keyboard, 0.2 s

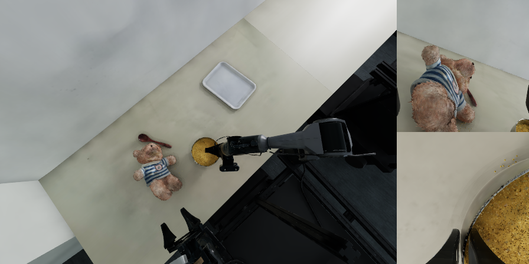R 101 762 69, -12 99 0, -99 -12 -1, 6. L -88 609 -183, -59 13 79, 69 -42 59, 99. Camera 826, 0 98 21, 100 0 0

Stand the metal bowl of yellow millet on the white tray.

R> a6 r15 w1 x6
